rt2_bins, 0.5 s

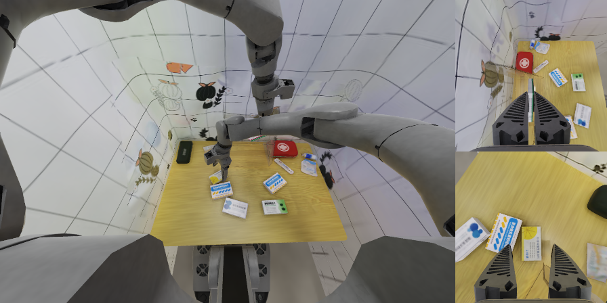R 414 80 59, -9 15 -98, 85 53 0, 107. L 523 -156 334, 15 -27 -95, -99 -4 -14, 13. Base. Head 0 53. Camera 53 25 745, 60 1 -80, 1 -100 0

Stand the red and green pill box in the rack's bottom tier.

0 129 129 121 128 128 129 51 130 128 107 128 128 128 234 128 128 128 128 128
